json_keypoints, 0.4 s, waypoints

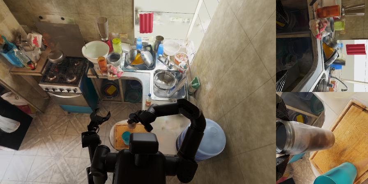R 379 75 239, 33 34 -88, -72 69 0, 74. L 486 333 171, 93 -26 -27, -27 -96 1, 95. Camera -103 27 1383, 55 1 -84, 5 -100 2
{"right": {"points": [339.1, 34.6, 344.5, 412.6, 42.5, 238.9, 344.5, 107.7, 238.4]}, "left": {"points": [374.7, 364.0, 203.1, 470.8, 277.6, 171.6, 501.3, 388.1, 170.3]}}

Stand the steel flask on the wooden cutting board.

{"right": {"points": [319.8, 76.5, 343.8, 373.2, 108.7, 237.9, 328.6, 138.1, 237.8]}}
